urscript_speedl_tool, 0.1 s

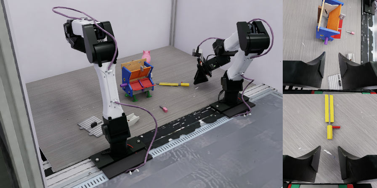R 280 700 1352, -81 56 16, 18 -1 98, 43. L -131 546 1193, 74 53 41, 61 -26 -75, 35. Camera 745, 0 50 86, 100 0 0

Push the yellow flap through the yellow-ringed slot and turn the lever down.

speedl(in_tool([0.000, 0.007, 0.000, -0.01, -0.02, -0.04]), a=5) # right
rq_move(134) # right
speedl(in_tool([0.000, 0.000, 0.000, 0.00, 0.00, 0.00]), a=5) # left
rq_move(154) # left
